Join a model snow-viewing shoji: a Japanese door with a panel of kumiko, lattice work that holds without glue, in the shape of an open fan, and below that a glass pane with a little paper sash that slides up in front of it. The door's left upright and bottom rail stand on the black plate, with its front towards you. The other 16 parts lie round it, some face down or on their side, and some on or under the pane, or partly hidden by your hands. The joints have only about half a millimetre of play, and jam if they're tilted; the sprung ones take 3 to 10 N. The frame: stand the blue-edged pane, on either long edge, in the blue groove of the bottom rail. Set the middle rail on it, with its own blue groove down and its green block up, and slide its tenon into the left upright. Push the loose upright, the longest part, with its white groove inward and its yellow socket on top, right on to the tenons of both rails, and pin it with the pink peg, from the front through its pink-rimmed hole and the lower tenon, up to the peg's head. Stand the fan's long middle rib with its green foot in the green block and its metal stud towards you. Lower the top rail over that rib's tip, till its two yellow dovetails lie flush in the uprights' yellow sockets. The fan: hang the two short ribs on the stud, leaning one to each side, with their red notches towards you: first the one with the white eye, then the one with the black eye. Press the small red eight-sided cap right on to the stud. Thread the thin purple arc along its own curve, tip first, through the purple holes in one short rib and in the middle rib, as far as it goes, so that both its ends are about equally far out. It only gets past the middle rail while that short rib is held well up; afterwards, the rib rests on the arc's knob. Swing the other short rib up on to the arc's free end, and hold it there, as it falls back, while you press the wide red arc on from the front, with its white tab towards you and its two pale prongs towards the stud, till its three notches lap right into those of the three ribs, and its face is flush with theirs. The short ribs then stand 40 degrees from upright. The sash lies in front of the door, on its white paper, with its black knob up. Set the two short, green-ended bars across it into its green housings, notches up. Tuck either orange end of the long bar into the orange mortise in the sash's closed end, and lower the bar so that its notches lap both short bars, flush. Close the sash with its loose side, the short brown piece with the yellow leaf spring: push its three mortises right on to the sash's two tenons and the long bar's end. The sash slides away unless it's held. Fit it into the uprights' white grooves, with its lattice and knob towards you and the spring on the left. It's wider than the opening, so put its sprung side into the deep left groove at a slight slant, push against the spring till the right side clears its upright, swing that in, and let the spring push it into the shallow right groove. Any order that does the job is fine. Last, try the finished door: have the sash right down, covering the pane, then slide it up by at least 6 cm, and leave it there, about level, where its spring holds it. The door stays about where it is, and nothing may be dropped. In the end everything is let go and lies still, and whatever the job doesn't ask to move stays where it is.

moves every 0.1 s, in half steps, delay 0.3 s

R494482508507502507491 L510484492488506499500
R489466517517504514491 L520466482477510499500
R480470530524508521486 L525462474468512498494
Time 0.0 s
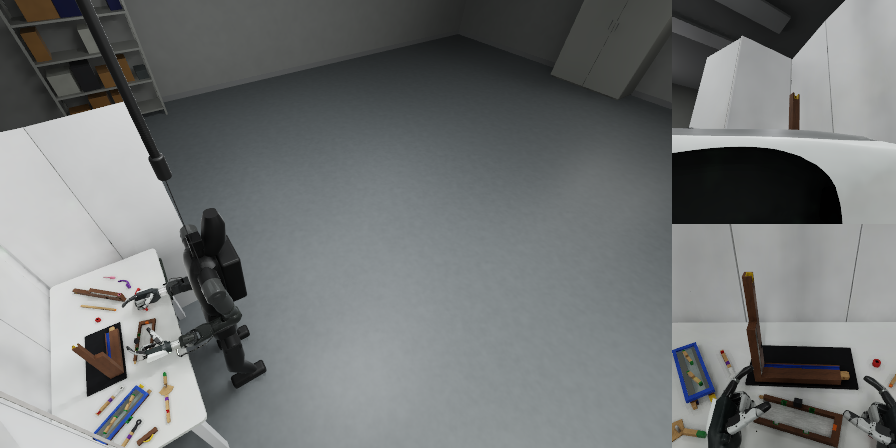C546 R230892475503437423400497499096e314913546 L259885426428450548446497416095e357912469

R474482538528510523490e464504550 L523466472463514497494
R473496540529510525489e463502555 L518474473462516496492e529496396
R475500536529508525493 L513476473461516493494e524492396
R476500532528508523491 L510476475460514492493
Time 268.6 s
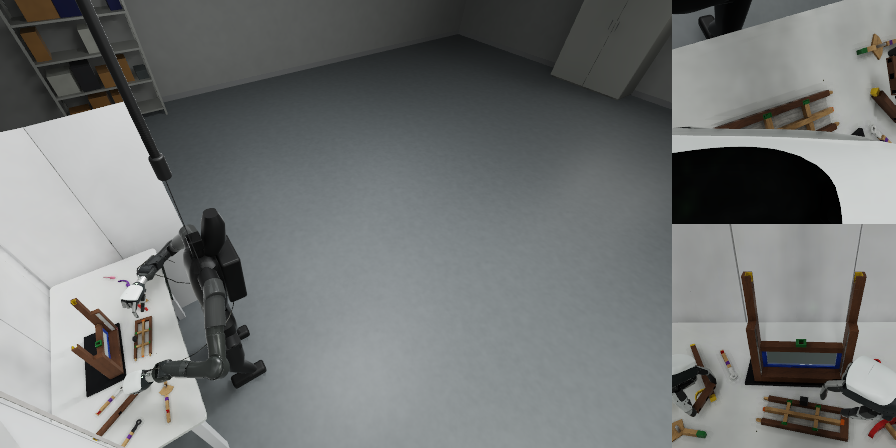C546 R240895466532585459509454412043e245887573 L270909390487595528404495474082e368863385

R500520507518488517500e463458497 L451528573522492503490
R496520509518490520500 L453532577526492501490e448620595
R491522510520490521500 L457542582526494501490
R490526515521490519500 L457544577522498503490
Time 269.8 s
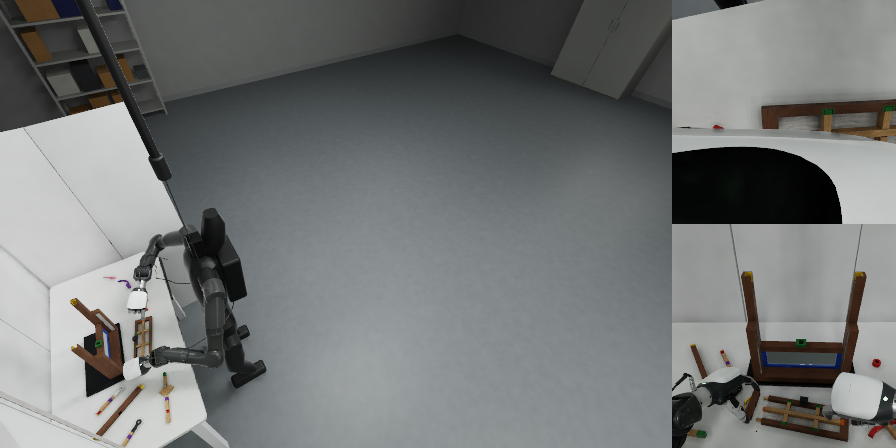C546 R237908472505600494534492406043e232872570 L253920412482587546407500464082e351897411

R489512505504500505500 L501502506
R491512506504500505500 Le489518531
R494514506504498505500e489482498 L501500496e486522539
R495510504e488478497 L498500503
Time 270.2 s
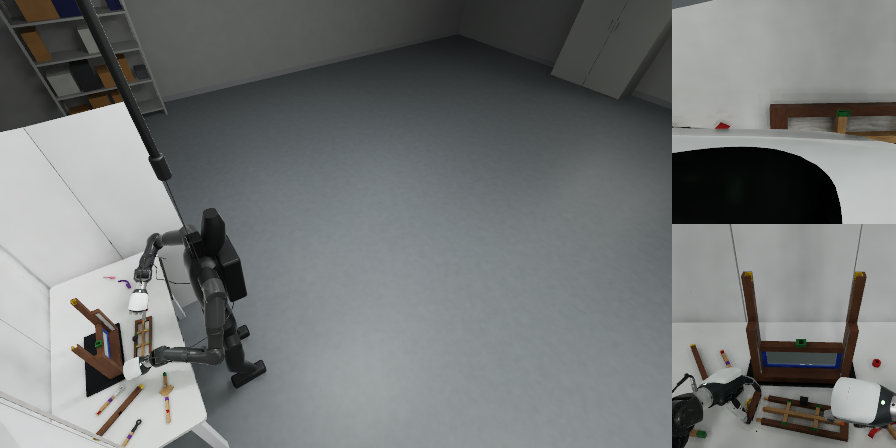C546 R236912473502600498535497406043e230869570 L253920413482587546407500464082e350899414

R493504503 L501502506
R494500501 L504502498e493508517
L503500495e494508516
hold
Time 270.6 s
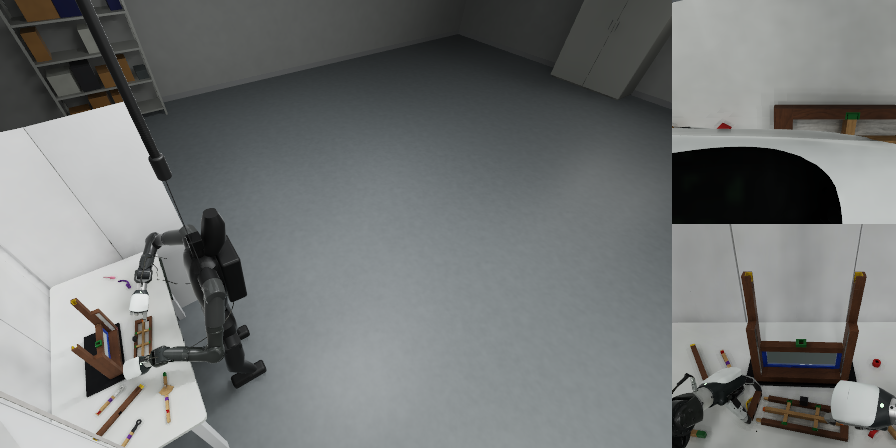C546 R235914473500600500536500407043e230867570 L253920413482586547407500464082e348901418

hold
hold
hold
hold
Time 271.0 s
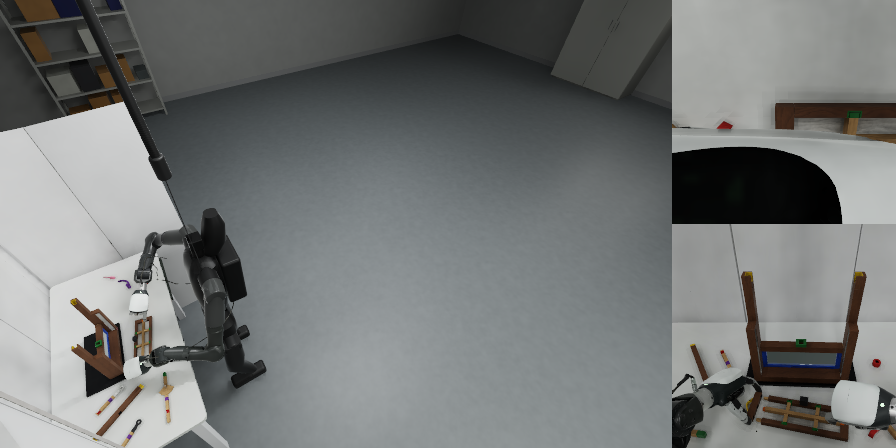C546 R235914473500600500536500407043e229867570 L253920413482587547407500464082e348902419

hold
hold
R500514500
R502528501
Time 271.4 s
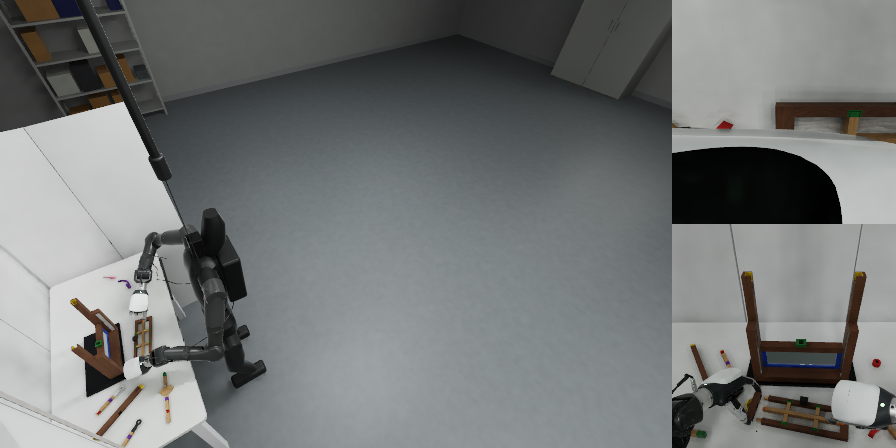C546 R235914474500600500536500407043e229867570 L253920413482587546407500464082e348902419

R503534502
R509532501
R507520500e497498493
R506516499e494494494
R504516501
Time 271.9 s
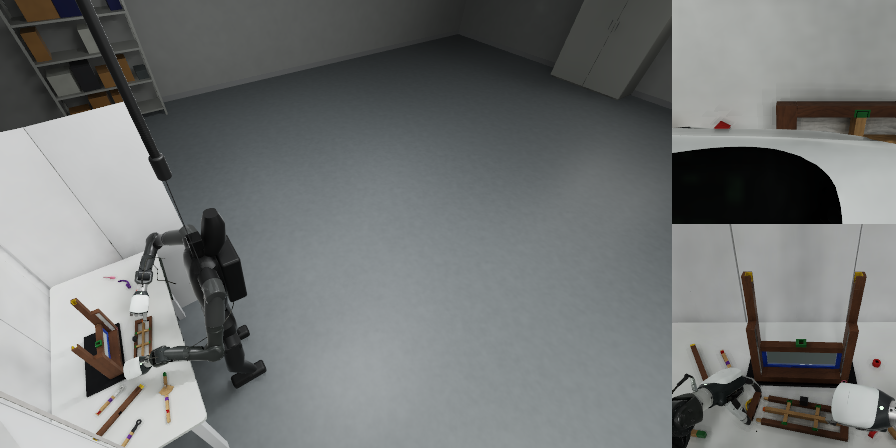C546 R234918474498600499536500407043e230868570 L253920413482587546407500464082e348902419

R500514500
R498516499501500498486
R499518497501500498486
R502514497501500498494
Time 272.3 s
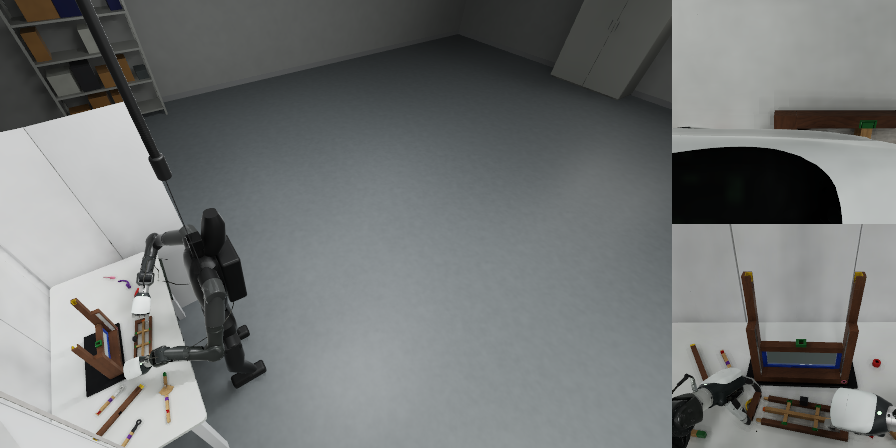C546 R234921474499600499536500407043e230868569 L253920413482587546407500464082e348902419

R506508499
R506504499
R506504499
R506504499
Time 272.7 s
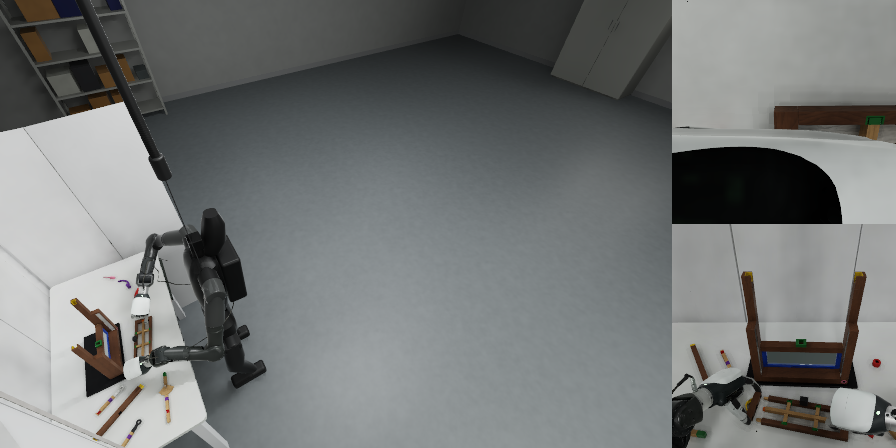C546 R233922473499600500535500406031e230869569 L253920413482587546407500464082e348902419

R506504499501500498471
R506502499501500498471
R503502499501500498485
R502502501500500500485
R502502501500500500485
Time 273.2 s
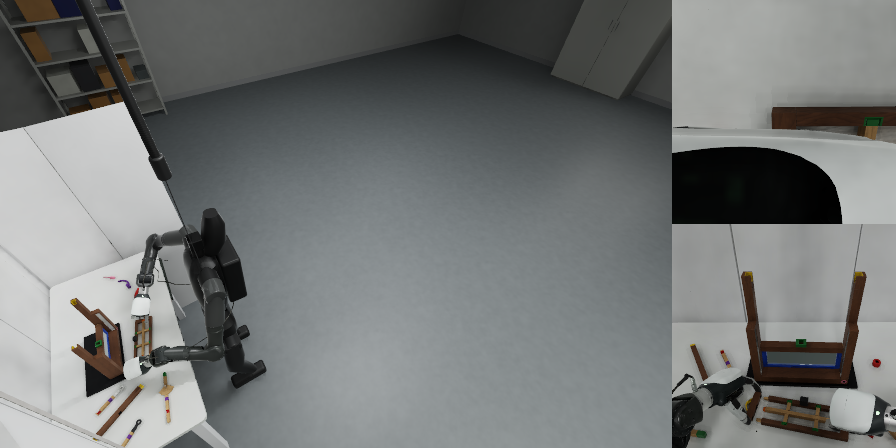C546 R234922473499600499535500406019e230869568 L253920413482587546407500464082e348902419

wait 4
L499506502
L498510503
L498514503
L498512503e489516534
L499508502e489514531
L498504511
L499502509
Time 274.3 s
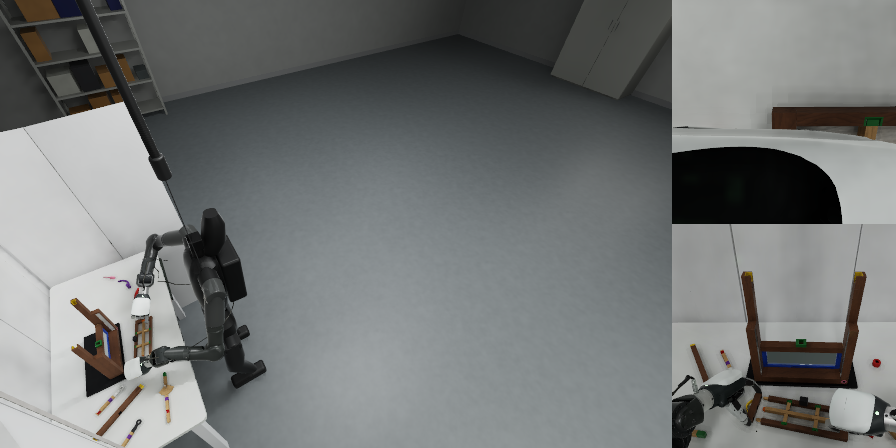C546 R234923473499600499535500406019e230869568 L253922412482588545407499464082e347903421

L501502503
hold
hold
hold
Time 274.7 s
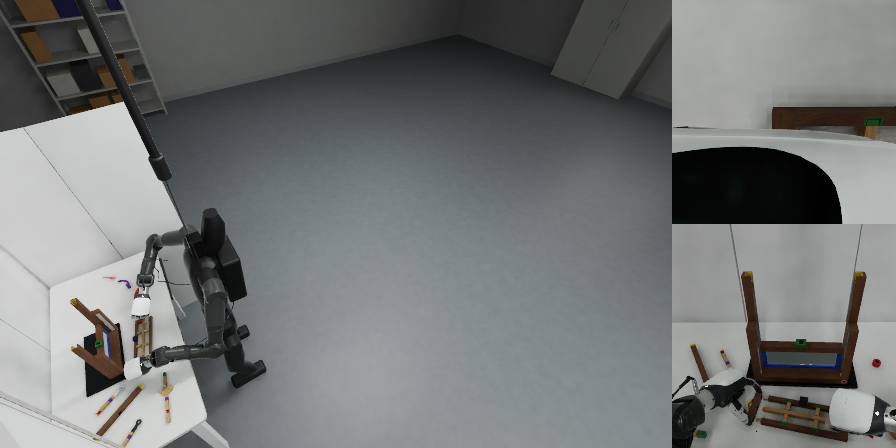C546 R234923473499600499535500406019e230869568 L253922413482587546407499464082e346904424

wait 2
L501500503
L499498504499498502490
L498498511
L494498516e488510528
L494498513e485510529
L493498517
L492498519
L494498513
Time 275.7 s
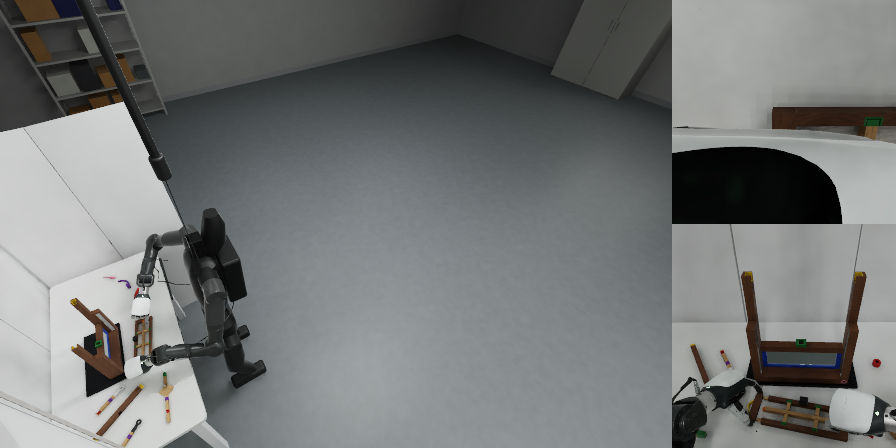C546 R234923473499600499535500406019e230869568 L253922415481587545407499463082e346905426

L495498511
L495498511e491504513
L495498511e491504513
L495498511
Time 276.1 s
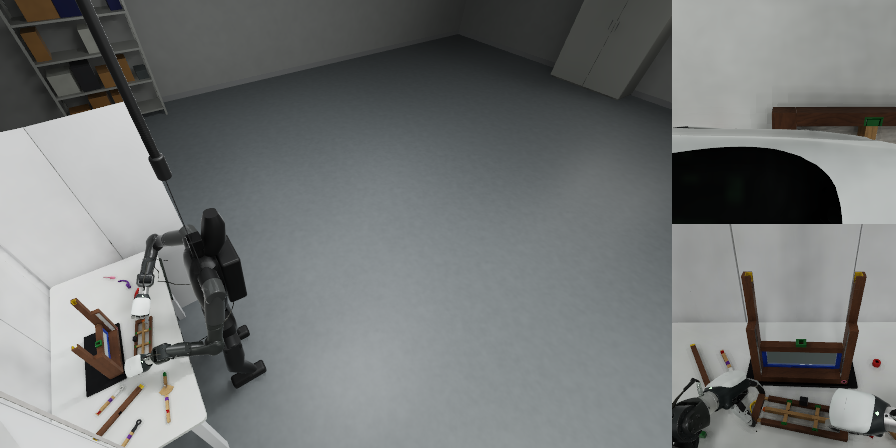C546 R234923473499600499535499406019e230869568 L252922416481587545407499463082e344906429

L494500508
L496498507
L497500508
L498500506
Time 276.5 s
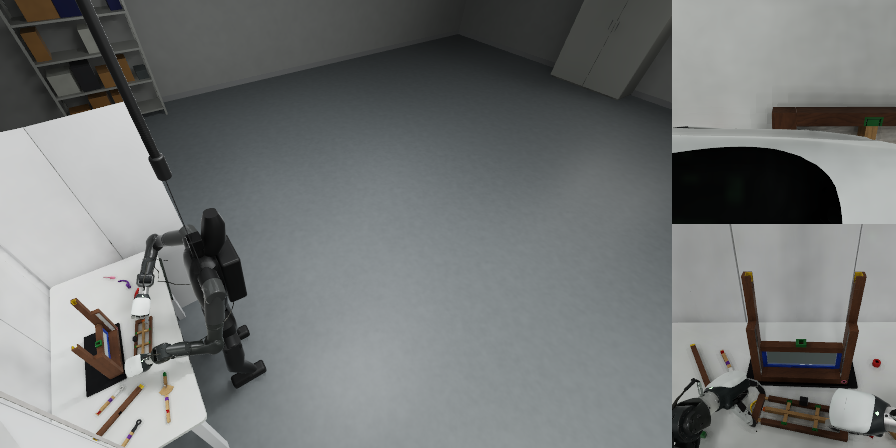C546 R234923473499600499535499406019e230869568 L252922416481587545407499462082e344907430

L497500505
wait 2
L496500509
L494500516500504500490
L492500519
L490500522
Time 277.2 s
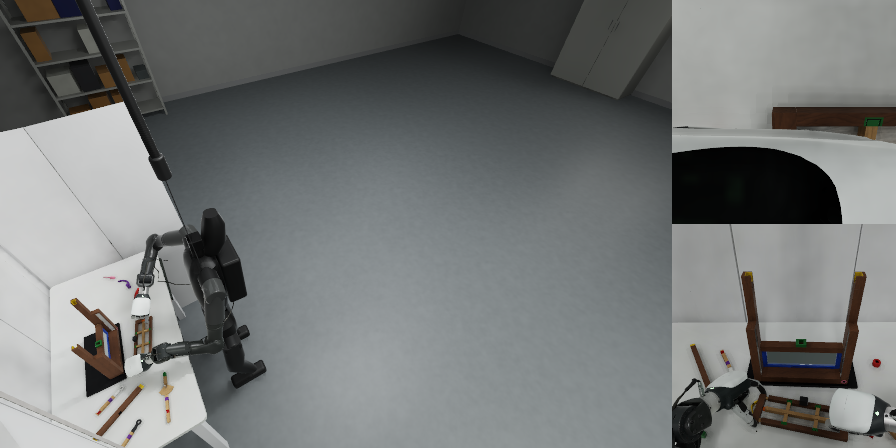C546 R234923473499600499535500406019e230869568 L252922417480587545407499462082e344907430

L493500522
L496500509
L499500502e493502507
L499500497e494500506
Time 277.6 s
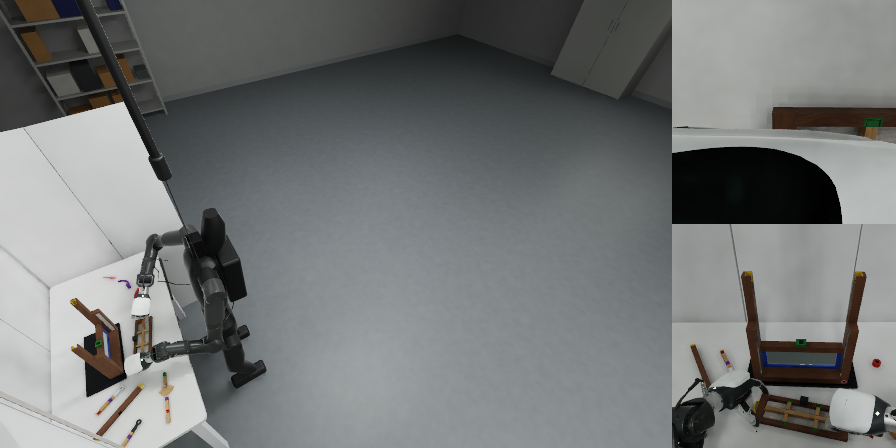C546 R234922473499600499535500406019e230869568 L251922418481588544407498463082e343907431

hold
hold
hold
hold
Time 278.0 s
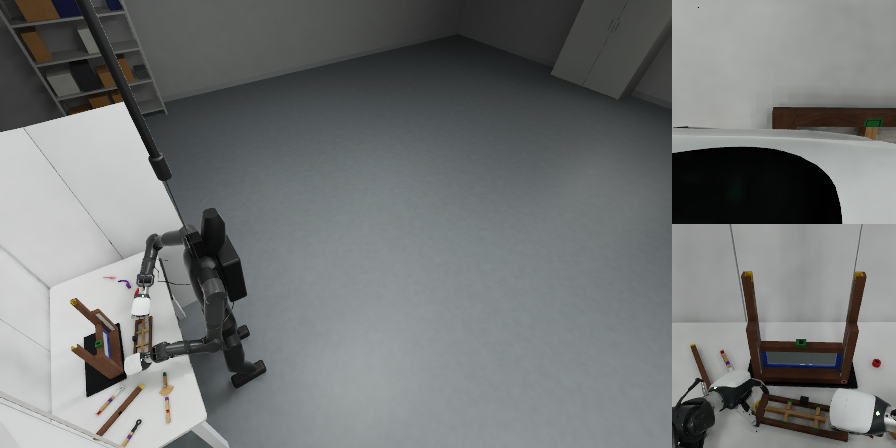C546 R234922473499600499535500406019e230869568 L251922418481587545407498464082e342907432

L501500498500500500514
L501500498500500500506
hold
hold
